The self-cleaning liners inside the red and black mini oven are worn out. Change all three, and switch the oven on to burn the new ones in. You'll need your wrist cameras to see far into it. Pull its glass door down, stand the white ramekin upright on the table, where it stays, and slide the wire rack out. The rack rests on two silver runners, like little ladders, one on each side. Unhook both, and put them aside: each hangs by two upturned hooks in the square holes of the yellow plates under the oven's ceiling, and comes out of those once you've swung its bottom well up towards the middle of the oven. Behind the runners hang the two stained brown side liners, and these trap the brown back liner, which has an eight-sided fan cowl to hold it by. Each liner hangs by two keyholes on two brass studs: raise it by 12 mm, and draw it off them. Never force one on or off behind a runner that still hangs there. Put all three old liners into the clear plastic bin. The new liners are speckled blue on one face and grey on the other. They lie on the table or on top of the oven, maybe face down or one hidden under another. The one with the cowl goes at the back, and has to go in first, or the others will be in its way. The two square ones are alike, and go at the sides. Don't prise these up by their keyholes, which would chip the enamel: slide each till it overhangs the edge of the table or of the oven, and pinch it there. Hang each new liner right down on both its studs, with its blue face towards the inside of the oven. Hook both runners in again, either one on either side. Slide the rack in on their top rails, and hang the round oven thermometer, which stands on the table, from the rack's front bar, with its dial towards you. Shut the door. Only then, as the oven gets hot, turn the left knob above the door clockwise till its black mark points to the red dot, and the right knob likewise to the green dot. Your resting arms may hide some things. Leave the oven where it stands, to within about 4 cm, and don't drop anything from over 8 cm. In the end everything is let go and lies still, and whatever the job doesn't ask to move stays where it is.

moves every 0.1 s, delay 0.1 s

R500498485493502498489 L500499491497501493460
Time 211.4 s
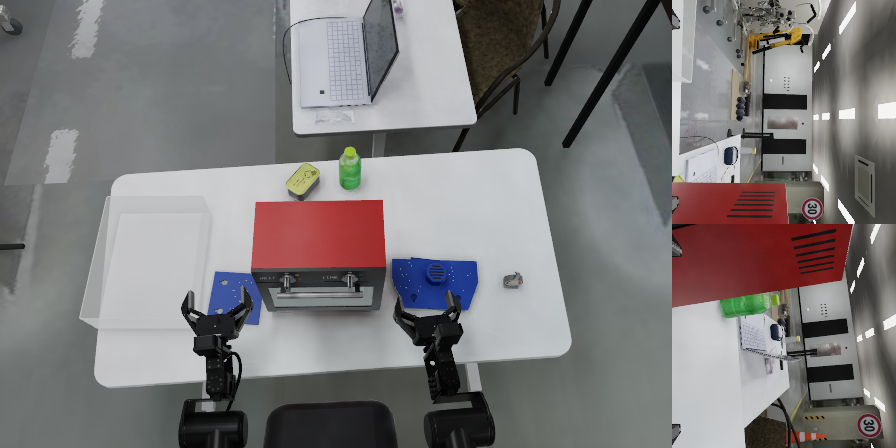C564 R540798358485506599598511514107e557772219 L426783359492489599600499508107e435775218

R499496470486504497489 L499498483493502486460
R498495475490503498491e521489477 L499498485495502490460e482494481
R499496474490503498500e528488480 L499498485496502492460e475494484
R500496468487502496500 L501500484494503490469
R498493470490502497500 L502499485495502490481
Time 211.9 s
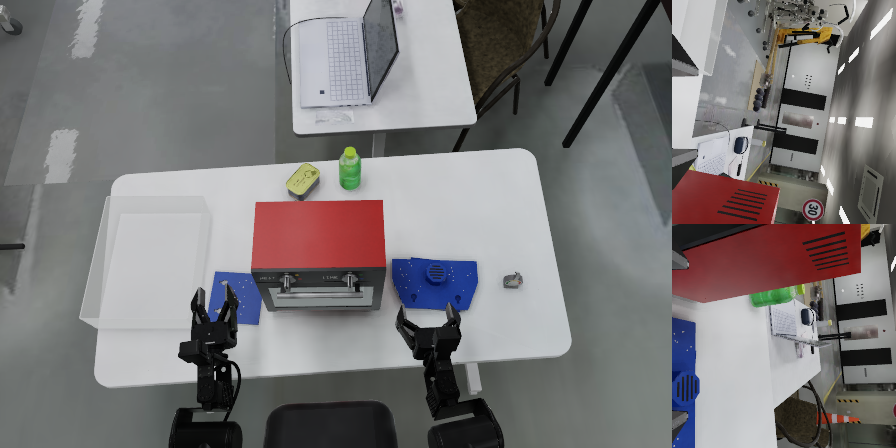C564 R541795346493528596600507505096e563768210 L426782352494500600597478506042e430773211

R501494470490503498500e521486483 L501498486495502490494e478492486
R503493466489503498500e526484483 L501499485494502488500e470490486
R502490468491501496500 L503498485494503491500
R503491467490502497500 L506499487495502491500
R504491465490503498500 L505498489495502490500e480491492
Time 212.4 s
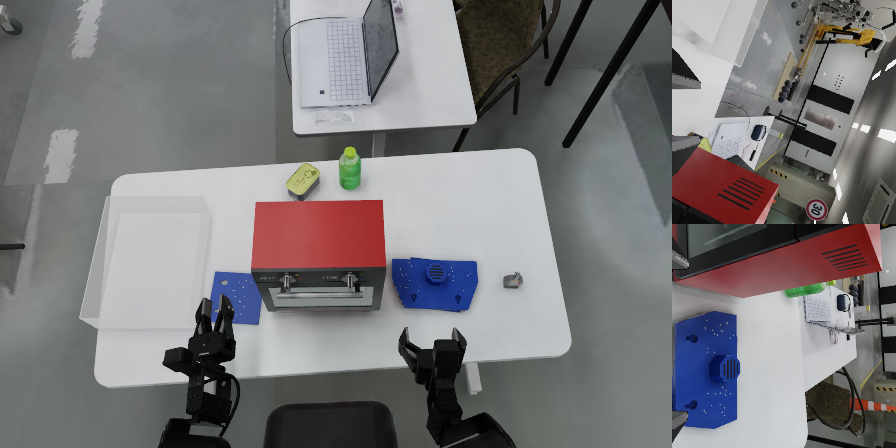C564 R542792332499543590600503499096e570762202 L427782346498508600592462505036e423769205

R505489464490503498500e513483483 L506499489494502489500e474490494
R503494476493502499500e517487492 L505499493497502494500
R502497492 L510499493496502491500
L515499491493503486500e488494497
L520497491492503484500e487495499
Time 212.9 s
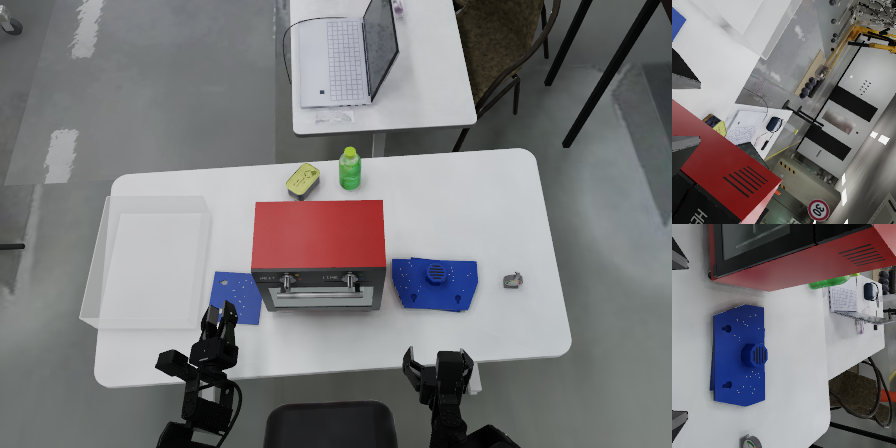C564 R544789321503552585600501496096e574757197 L432781341504518598581442507036e417766202

Re512497503 L524497493492503484500
Re514497504 L527497495492503484500
L527496496492503483500
L528495497492503483500e496502507
L527495497493503483500e494502509
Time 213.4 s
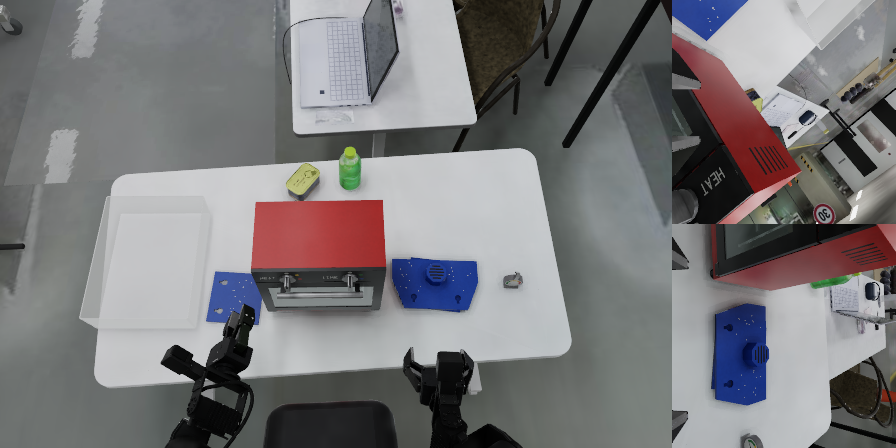C564 R544789321503553585600500496096e577756198 L445781339516529594560421514036e416766202

L528495497493504484500
Re510498504 L527496497492503484500
Re510498504 L528494497493503483500
L529495497492503482500e500504509
L528497499492503482500e496504513
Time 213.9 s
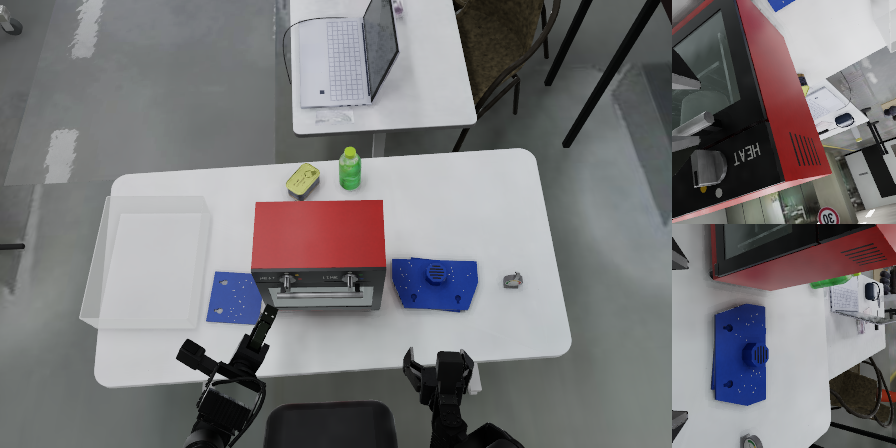C564 R544789321503553585600500496096e579756199 L459779337531534589533409523036e417768206

L527498500493503484500
L516500501495502491500
L513500504496502491500e497503511
L514501505495502489500e494503514
L513501505496502491500
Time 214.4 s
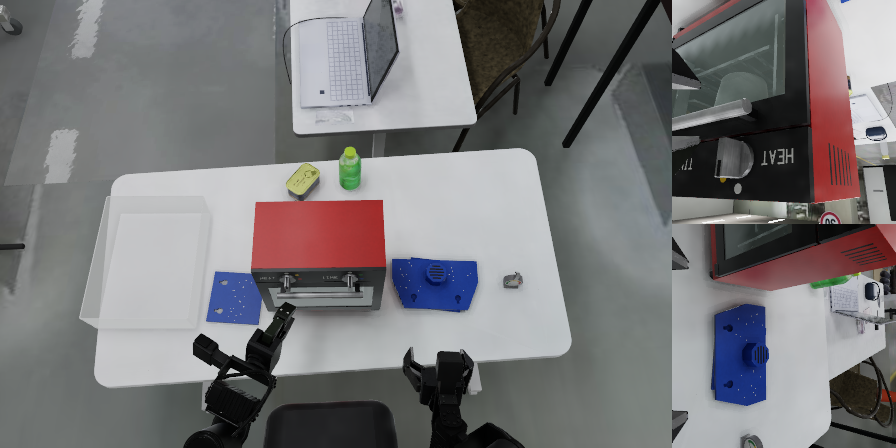C564 R544789321503553585600501496096e579755199 L468779338542533585515406530036e417770210

Re507498502 L510501505497501493500
Re507498503 L508502505497501494500
L507502504497501495500e493501511
L506501504497501495500e491500512
L507501504498501495500
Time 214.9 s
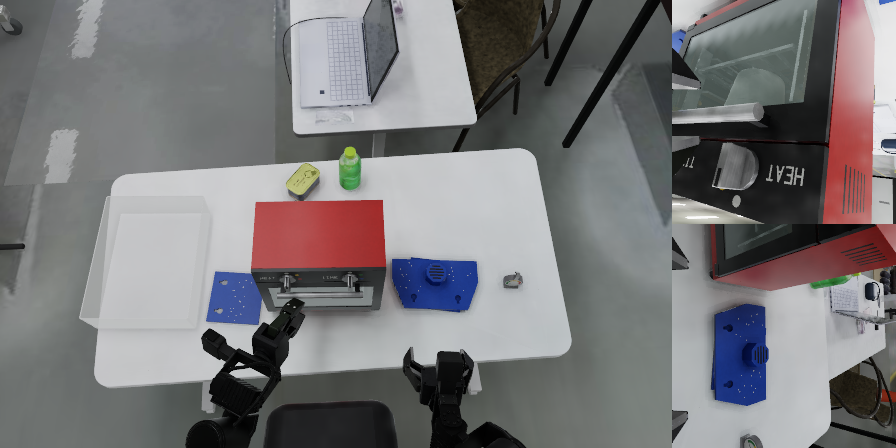C564 R544789321503553585600500496096e581755200 L473780340548532581503407535036e416771215

L507501505498501495500
L505501504498501497500
L502500502e494500505
Le494499503
hold
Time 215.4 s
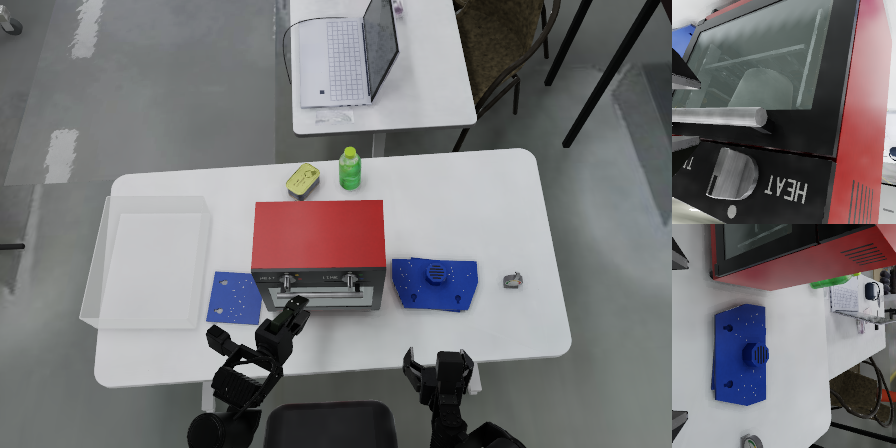C564 R544789321503553585600501496096e581755200 L475781342550532580499407538036e415772218

hold
hold
L505501508
L510504515
L512506519501500499500
L512506519
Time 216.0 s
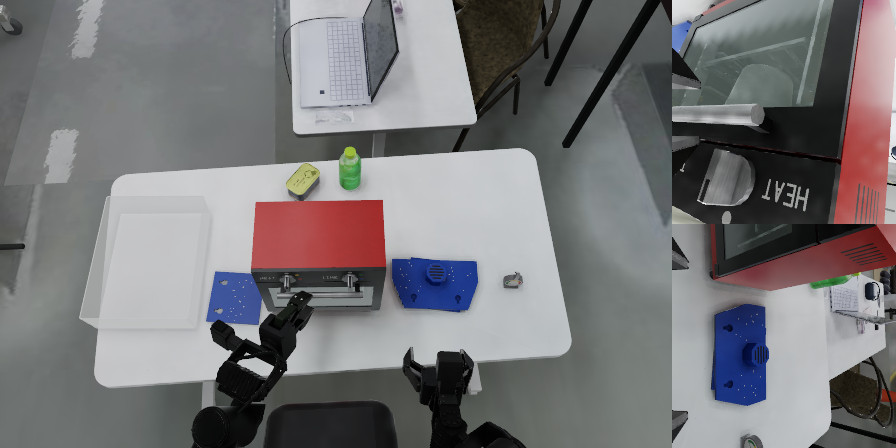C564 R544789321503553585600501496096e581755200 L477782346551531580499407537036e416773222

L507504511500500500464e499502515
L503500504500500500464e495499508
L500500500500500501476
L500500500500500500487
L500500500500500500487
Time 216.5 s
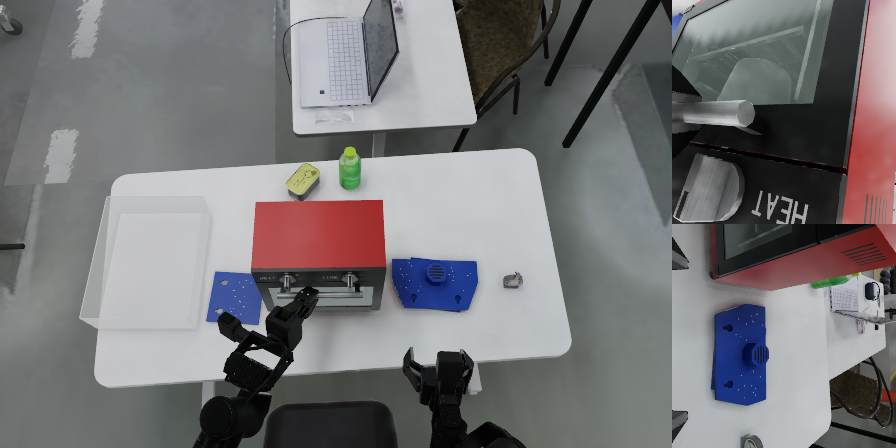C564 R544789321503553585600501496096e581755200 L479783349551531580499407537014e416773225

L500500500500500500487
L500502489503500500490
L499505478505500500490
L499510468506500500490
Re507498503 L499514464506500500490
Re507498503 L499512473503500500490
